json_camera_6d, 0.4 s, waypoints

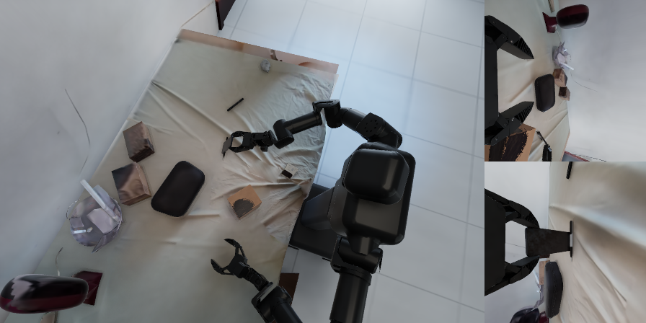R -66 -111 1415, -86 1 51, -16 94 -29, 69. L -113 379 1082, -78 -42 46, 57 -79 25, 92. Camera 1449, 0 -29 -96
{"right": {"position": [-0.066, -0.111, 1.415], "rotation": [0.487, 0.328, 0.810, -0.157, 0.945, -0.288], "gripper": 0.069}, "left": {"position": [-0.113, 0.379, 1.082], "rotation": [-0.255, -0.452, -0.855, 0.566, -0.787, 0.247], "gripper": 0.092}}

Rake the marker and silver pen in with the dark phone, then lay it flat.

{"right": {"position": [0.033, -0.092, 1.410], "rotation": [0.486, 0.331, 0.809, -0.153, 0.943, -0.294], "gripper": 0.027}, "left": {"position": [-0.113, 0.379, 1.082], "rotation": [-0.254, -0.452, -0.855, 0.567, -0.786, 0.247], "gripper": 0.092}}
